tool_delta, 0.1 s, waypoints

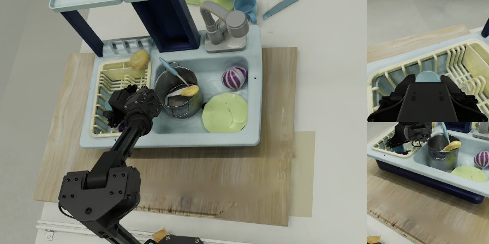R -372 732 375, -75 57 32, 42 4 91, 36. Camera 814, -26 88 39, 96 28 0

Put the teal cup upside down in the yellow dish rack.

R500497501500499499512
